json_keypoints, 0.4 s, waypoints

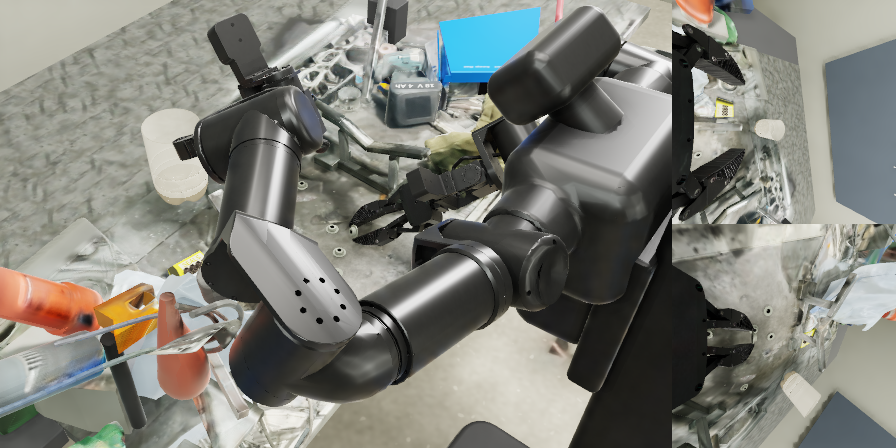R 364 -8 46, 67 49 -55, 74 -50 46, 23. L 474 217 360, 80 -14 -59, -17 -99 0, 105. Camera -197 774 1005, 44 -56 -70, -78 -62 0
{"right": {"points": [283.7, -66.3, 112.3, 348.5, 3.2, 36.0, 380.5, -18.3, 55.8]}, "left": {"points": [377.8, 233.0, 429.8, 463.4, 154.9, 359.8, 484.0, 278.4, 359.3]}}

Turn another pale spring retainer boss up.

{"right": {"points": [281.7, -72.6, 94.3, 358.4, -0.7, 34.1, 377.1, -26.4, 35.7]}}
